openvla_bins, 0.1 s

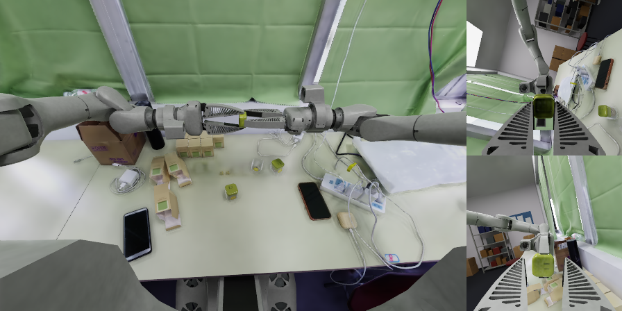R 45 -113 563, -100 -1 -1, 0 -55 83, 71. L 18 -108 565, 100 0 1, -1 84 55, 38. Base. Head 0 48. Camera 619, 1 -67 -74

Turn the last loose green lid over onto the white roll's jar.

128 128 128 128 128 128 134 128 128 128 128 128 127 71 128 128 128 128 128
